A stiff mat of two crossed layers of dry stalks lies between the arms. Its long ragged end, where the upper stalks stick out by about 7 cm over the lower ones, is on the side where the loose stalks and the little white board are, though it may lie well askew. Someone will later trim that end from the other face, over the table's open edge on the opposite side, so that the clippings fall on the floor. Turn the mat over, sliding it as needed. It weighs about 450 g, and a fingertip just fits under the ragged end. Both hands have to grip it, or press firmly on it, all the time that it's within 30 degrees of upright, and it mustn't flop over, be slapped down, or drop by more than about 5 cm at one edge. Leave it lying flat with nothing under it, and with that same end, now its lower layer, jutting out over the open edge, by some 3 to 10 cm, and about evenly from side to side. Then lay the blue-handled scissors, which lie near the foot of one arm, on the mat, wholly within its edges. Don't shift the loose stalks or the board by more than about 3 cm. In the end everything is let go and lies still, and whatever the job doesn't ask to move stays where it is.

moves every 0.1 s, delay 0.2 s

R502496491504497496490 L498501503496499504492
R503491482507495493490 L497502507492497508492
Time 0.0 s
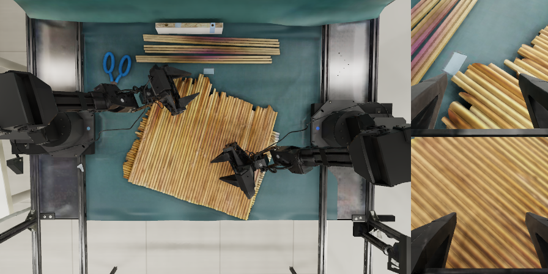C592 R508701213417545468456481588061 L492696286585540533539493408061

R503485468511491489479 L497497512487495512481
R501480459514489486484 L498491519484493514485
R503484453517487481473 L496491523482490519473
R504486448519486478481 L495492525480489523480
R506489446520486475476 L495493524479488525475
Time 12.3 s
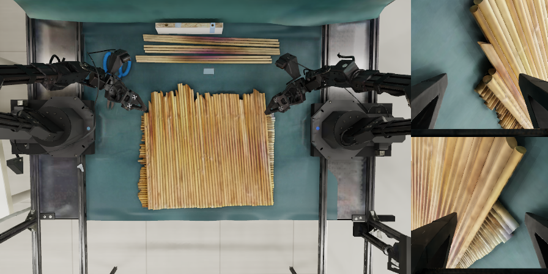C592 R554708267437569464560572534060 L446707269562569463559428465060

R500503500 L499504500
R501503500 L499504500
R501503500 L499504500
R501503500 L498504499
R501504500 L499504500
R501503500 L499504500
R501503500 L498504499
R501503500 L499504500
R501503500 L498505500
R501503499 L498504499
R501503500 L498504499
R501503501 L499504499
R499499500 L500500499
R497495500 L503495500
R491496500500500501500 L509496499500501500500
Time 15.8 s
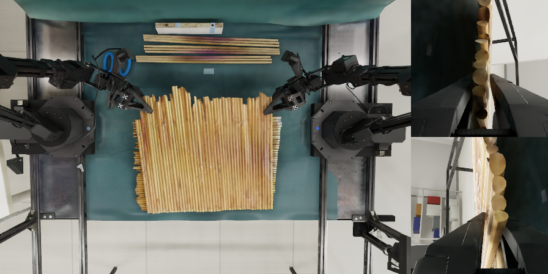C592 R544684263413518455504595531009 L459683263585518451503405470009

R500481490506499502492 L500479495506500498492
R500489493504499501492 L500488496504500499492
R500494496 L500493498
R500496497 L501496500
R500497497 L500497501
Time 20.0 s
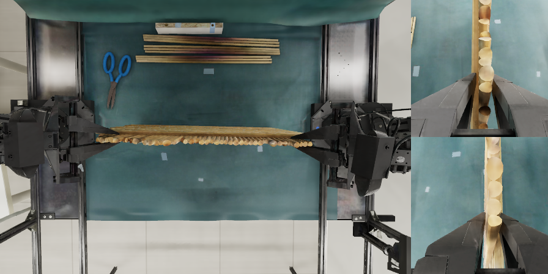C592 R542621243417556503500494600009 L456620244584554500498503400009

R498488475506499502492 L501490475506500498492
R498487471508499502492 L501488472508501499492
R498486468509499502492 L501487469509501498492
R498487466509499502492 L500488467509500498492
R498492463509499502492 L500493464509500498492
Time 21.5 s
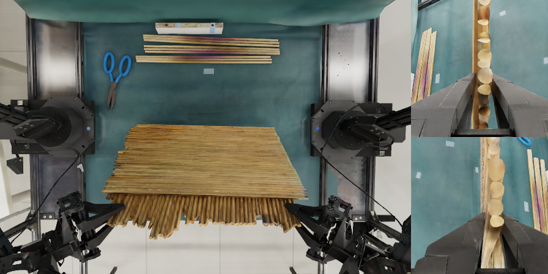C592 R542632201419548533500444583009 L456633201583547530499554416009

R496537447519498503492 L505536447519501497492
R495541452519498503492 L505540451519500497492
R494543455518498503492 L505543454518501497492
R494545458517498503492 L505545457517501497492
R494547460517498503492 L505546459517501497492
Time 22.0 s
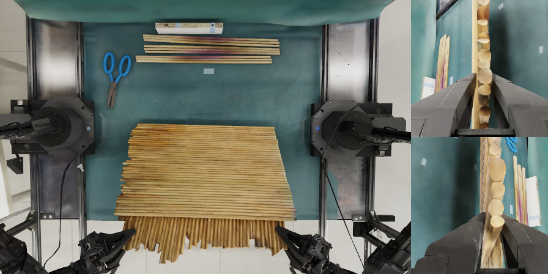C592 R542652182418536545498420561009 L456653181583536543500577436009

R493548464517499503492 L505548463517502497492
R492549466517499503492 L504549466517502497492
R491549470516499503492 L504550469517502497492
R491549474515499502492 L505548473516501497492
R491544479513499503492 L505545478514501497492
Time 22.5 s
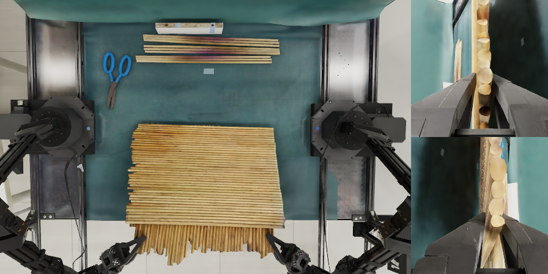C592 R543677168418521553497406534009 L456678168583522551499593462009

R490540482512500502492 L505541482513501497492
R490535486510500502492 L505535485511501497492
R490530488508499503492 L505531488509501498492
R490525492507499503492 L505524491507501498492
R490520493505499503492 L506520492506501498492
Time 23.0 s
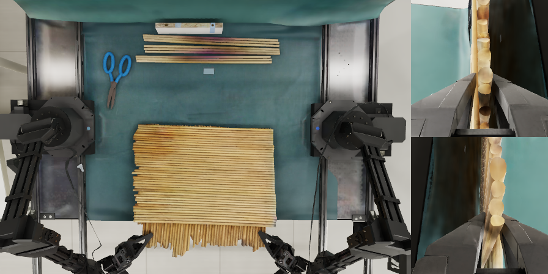C592 R543698162418509556497401511009 L456700162583509555499599485009

R490515494504500502492 L506516493505501497492
R489511494503500502492 L506511493503501497492
R489503495 L506504494
R489497496498500503492 L506497494
R490492496497499503492 L506493495497501498492
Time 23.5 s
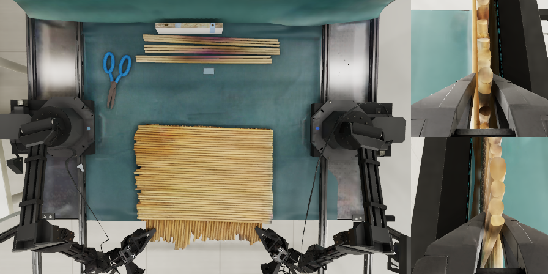C592 R543708161418503557496400500009 L456710161583503555499600496009

R489491497496500503492 L506492495497501498492
R489491496496499503492 L506491495497501497492
R489492497497499503492 L506491495497501497492
R490492498497500502492 L506492496498501498492
R491494499497500501492 L506493498
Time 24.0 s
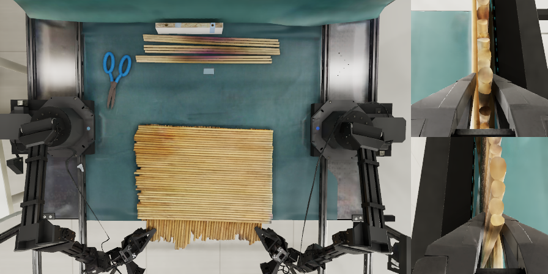C592 R543708160417502556498400500009 L456710160584503555500600496009

R491495501 L507494499
R492495502497501501492 L507495499
R493495502497501501492 L507494500
R492495502 L506494499
R492495502 L507494501
R492495502498501501492 L507494500
R492495502 L507495500
R492495502497502501492 L507494499
R493495502497501501492 L507495500
R493495502 L507495500
R493495502 L507495500
R493495502 L507495500
R492495503 L507494500
R492495503 L507495500
R492498505 L507496503
R493501507 L507498506
R492503510 L507499507
R492506511 L507500509
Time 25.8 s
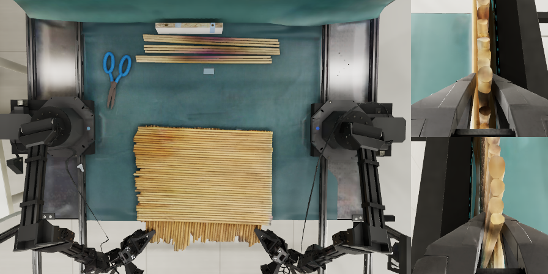C592 R542708159416502555499400501009 L456710160584502554500600496009

R492505510 L507500508498499499492
R492506509 L507501507497498499492
R493505508500503500516 L507501506497498499517
R493506508500503500516 L507502505497498499517
R493505508498503497534 L507502506496498502534
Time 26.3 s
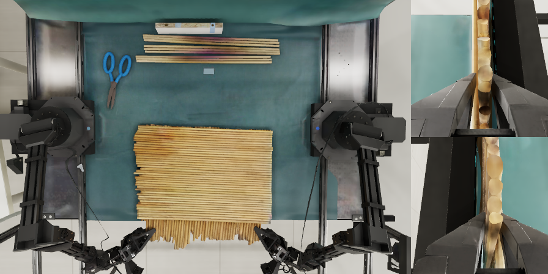C592 R542709160416502554499400502011 L456711161585502553501600496011

R497505505496501495524 L501502503495499504523
R502503501493500491529 L498500501493500508527
R505500499491500489517 L498498500491500510517
R507498494489500486509 L496497496489499513509
R508498491488500484500 L493497492488499516500
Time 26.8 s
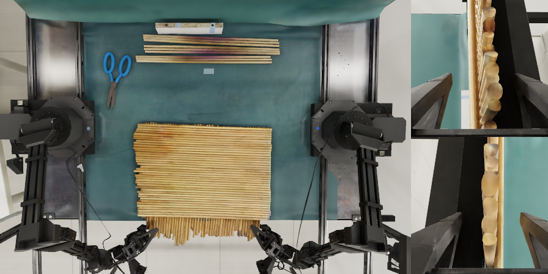C592 R539712162417511555491401507059 L459713162584511553493599490060

R514498482488500484500 L487496482488500516500
R518497475488500484500 L483494474488500515500
R519491470489500486500 L481490469489500513500
R521485466489500489500 L480484467490500511500
R517487475492500493500 L484486475492501507500
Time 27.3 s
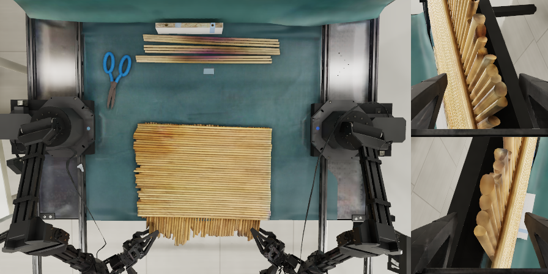C592 R542712156423536553470407519060 L456713157577536552472593477061

R512492486494500496500 L489489485494501503500
R509493492496500498500 L492492491496501501500
R507495494496500499500 L494493493497500501500
R506494493496499499500 L494492493497500500500
R505494493496500499500 L494493494497500500500
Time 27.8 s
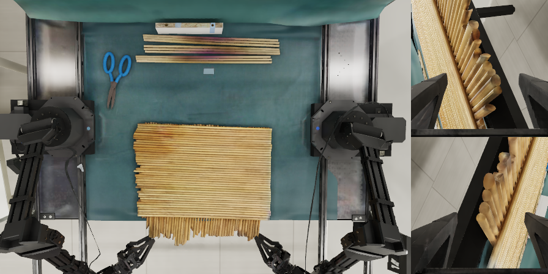C592 R545711152425542552465409523060 L453711152576543550466590474061

R505495495 L496494496
R505498497 L496495495
R503499498 L498498497
hold
hold
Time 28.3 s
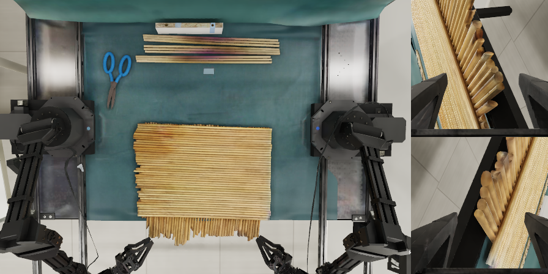C592 R546709150426544550464410526060 L452709150576544549466590472061

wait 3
R504495496 L496495495
R508490491 L491491490
R509481490 L492476491497501500500
R508473492 L493464494495502499500
R504465496 L497450504491501502500
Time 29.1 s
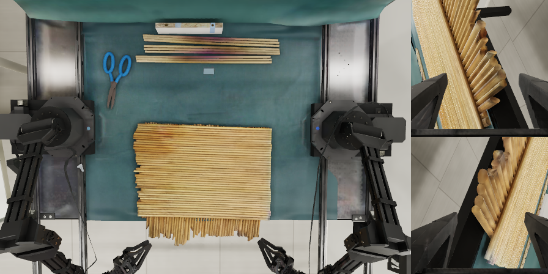C592 R548706148426544551464410526060 L450705148575544548467589469061

R500462500 L499443515488499506500
R498467502 L503457543489495512500
R498473503 L508474569492492517500
R498486504 L511490586494488519500
R498495503 L511498590493485519500
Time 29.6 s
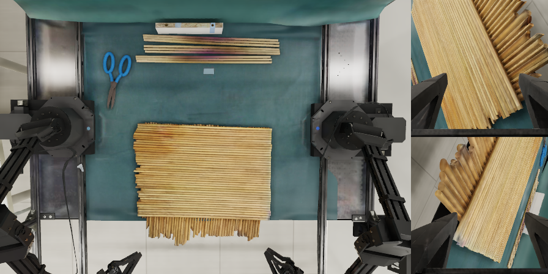C592 R549691147426545550464411528060 L448683157569560541459578453061

R498500503 L508501589490482516500
R499502503 L505503588488481515500
R498502503 L505504588485477513500
R498502503 L505504587483474511500
R499502503 L499506587481472508500
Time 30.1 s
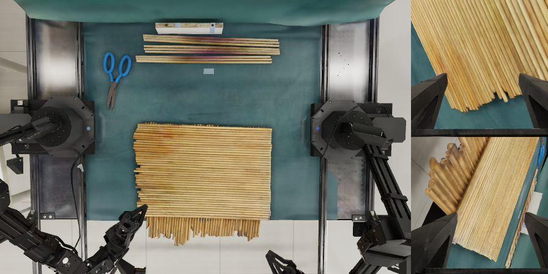C592 R549690147426545550464411528060 L454678195541581542461557428061

R498501503 L492510585480471506500
L478516581481470505500
L468521578482469504500
L462523571483468502500
L461525567483467501500
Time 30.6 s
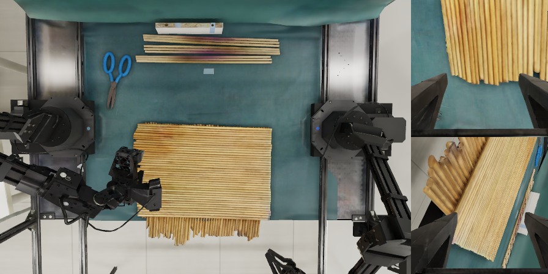C592 R549690148426544550464410526060 L451677232521594527499527404061

L463524560485465499500
L465523556486464498500
L468523550488464497500
L470522548489463496500
L471522545490463497500
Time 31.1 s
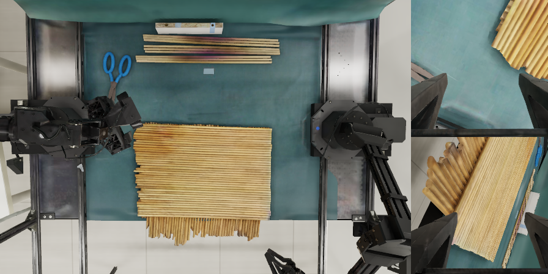C592 R548690148426545550464410526060 L437681259519597514552502415061

L472521544491463497500
L473524543491465501500
L473527543490466504500
L477534539488472510500
L480538535486477514500
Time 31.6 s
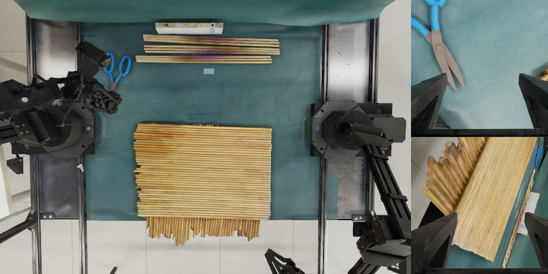C592 R548690148426545550464410526060 L427686281519597514590489457061

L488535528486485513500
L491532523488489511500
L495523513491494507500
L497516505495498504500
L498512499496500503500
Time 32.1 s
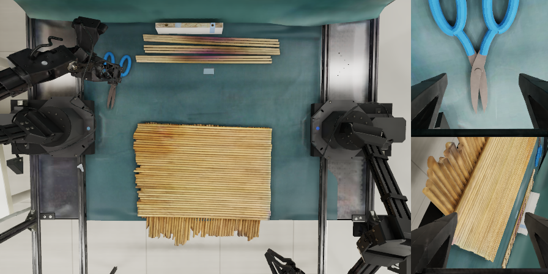C592 R548690148426545550464410526060 L421696293503600503598498483061

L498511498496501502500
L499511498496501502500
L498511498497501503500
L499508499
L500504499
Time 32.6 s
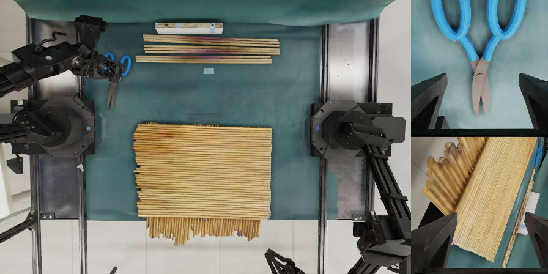C592 R548690148426545550464410526060 L421698293501600501598499483061

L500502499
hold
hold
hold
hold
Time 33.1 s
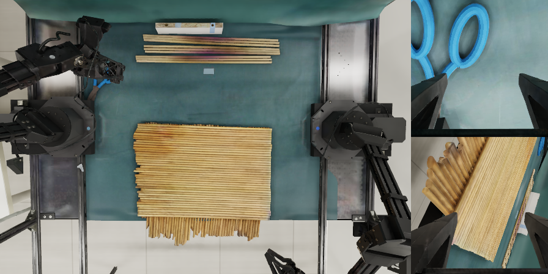C592 R548690148426545550464410526060 L421699293500600500598500482061

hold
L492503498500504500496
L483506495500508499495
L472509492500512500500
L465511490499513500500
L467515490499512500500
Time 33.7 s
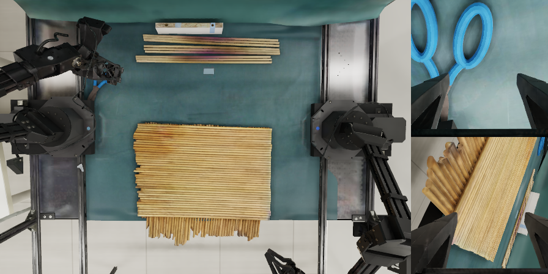C592 R548690148426545550464410526060 L417700293501600501596499473056

L470519490500510500500
L481523492500505500500
L490526493
L495524494
L496520494
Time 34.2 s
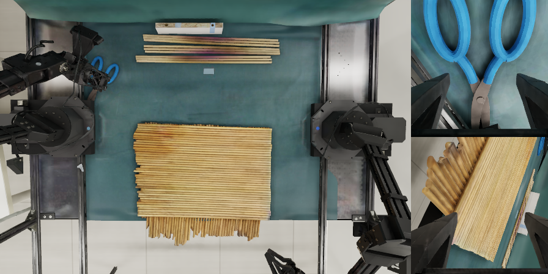C592 R548690148426545550464410526060 L407708291501600502592500460056

L496514495
L496511495
L496508494
L496506494
L496505494498500501460
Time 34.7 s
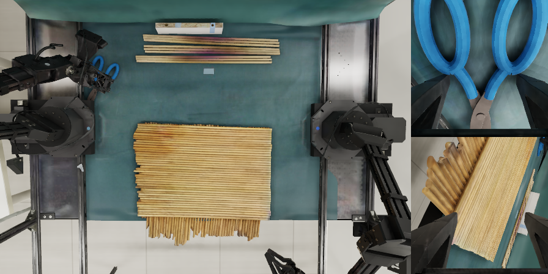C592 R548690148426545550464410526060 L408713291501600502591499459056

L496505494498500501460
L495502493498499500460
L496502494498500500464
L495502493498500501464
L496502494499499501464
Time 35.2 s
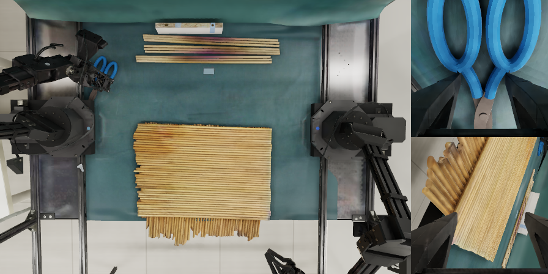C592 R548690148426545550464410526060 L407713291501600502591500459036

L496501494
L496499494
L498498499
L502497506
L507497516
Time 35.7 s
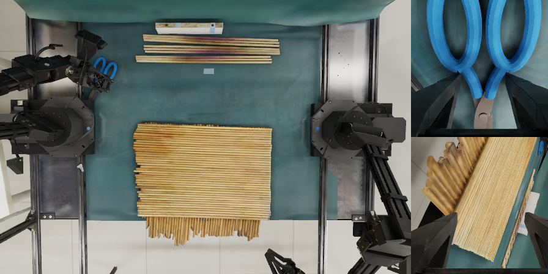C592 R548690148426545550464410526060 L407713290500600500591500459036

L510497524
L511497527
L511496528
L512490523
L512484519
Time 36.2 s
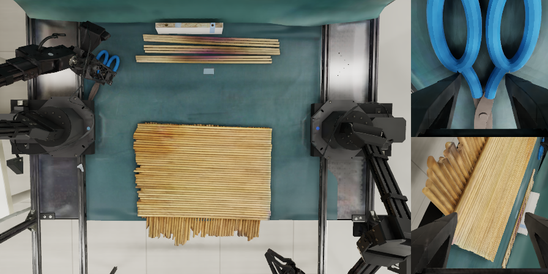C592 R548690148426545550464410526060 L410712298500600500591500459036

L514474512
L515468507
L519466502
L521468499
L515479500
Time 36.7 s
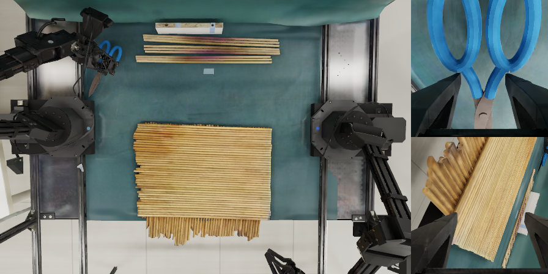C592 R548690148426545550464410526060 L415703302499600499592501460036

L509487501
L504493503
L504494504
L504495504
L504494505
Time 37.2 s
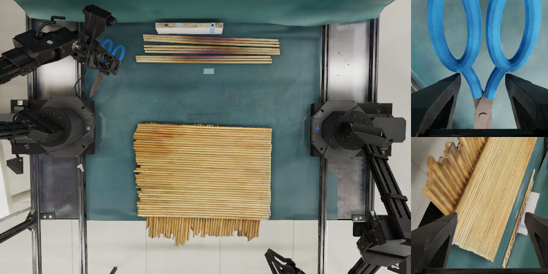C592 R548690148426545550464410526060 L418699301499600499591501459036

L502496503
L502498502
hold
hold
hold
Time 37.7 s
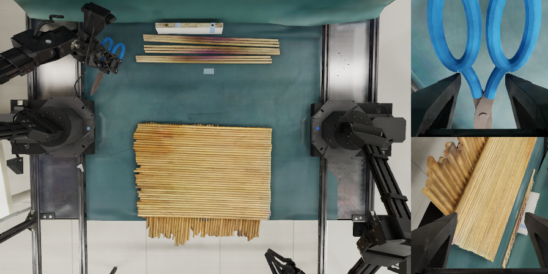C592 R548690148426545550464410526060 L419697302500600500591500459036

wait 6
L506500492500502500490
L512500484500504500490
L521500472500508500490
L525503462499510501490
L531504450498512501490
L535504445498513501490
L539503440499515501490
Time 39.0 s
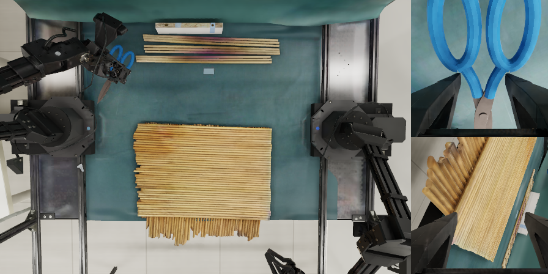C592 R548690148426545550464410526060 L429696291501600501587499451036

L540504438499516502490
L542504438499516502490
L543504439499516502490
L543503440500515501490
L544503441500515501490
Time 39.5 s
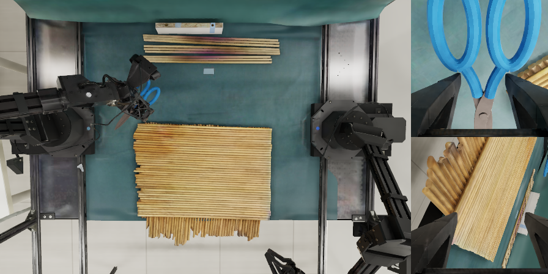C592 R548690148426545550464410526060 L449697264502600500574498433036

L544503440500516501490
L544503441500516502490
L544503441500515502490
L544502441500515501490
L541504446501513501490
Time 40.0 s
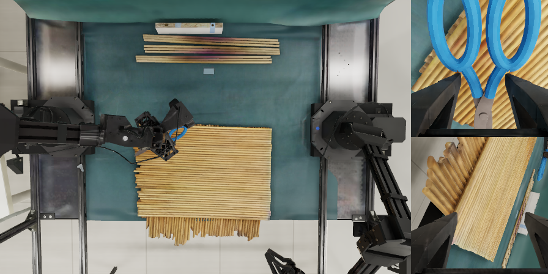C592 R548690148426545550464410526060 L469697238501600499557498418036

L538507449501512501490
L529516462501507500490
L522524472500504500490
L513525486
L508521494
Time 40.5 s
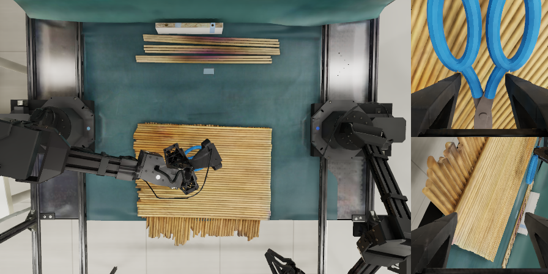C592 R548690148426545550464410526060 L483702217501600499544499410036

L503511498500500500516
L501504499500500500516
L501500500500500500513
hold
hold
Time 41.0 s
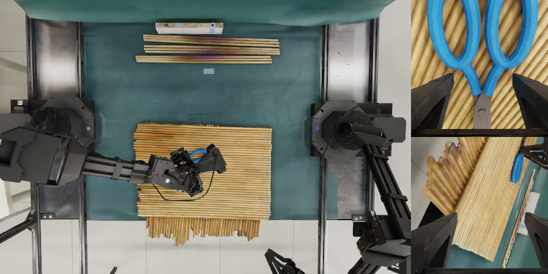C592 R548690148426545550464410526060 L485707215501600499544499410050

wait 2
L499493501501500500505
L499486500501500500505
L498469501500500500506
L497453501
L492445502499500498505
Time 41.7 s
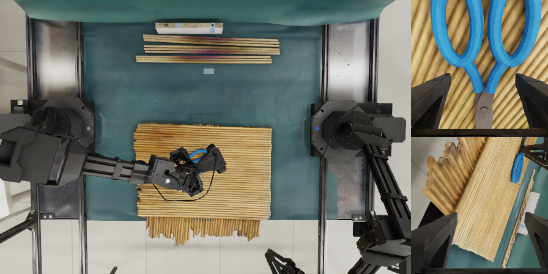C592 R548690148426545550464410526060 L484705216498600500544501410056

L486446503
L489463503
L493482503
L495495501
L496498501
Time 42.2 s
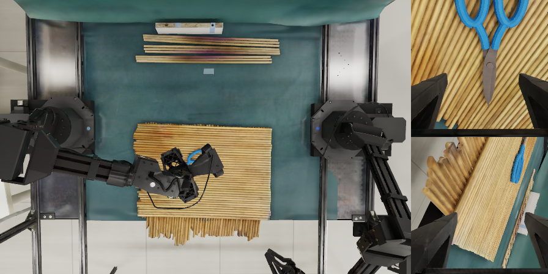C592 R548690148426545550464410526060 L481688216500600499544499410061

L496498501
L497497502
L498498500
L498498500
hold
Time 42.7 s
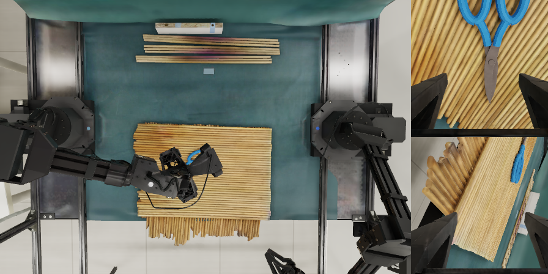C592 R548690148426545550464410526060 L481688217500600499544499410061

hold
hold
hold
hold
hold
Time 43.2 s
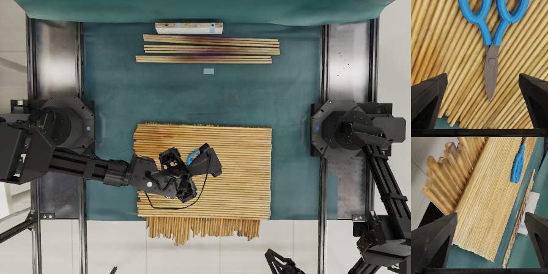C592 R548690148426545550464410526060 L480687217500600499544499410061

hold
hold
hold
hold
hold
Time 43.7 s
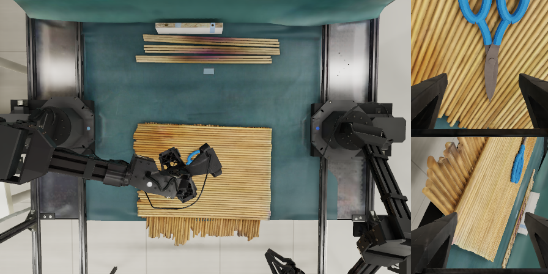C592 R548690148426545550464410526060 L480687217500600499544499410061

hold
hold
hold
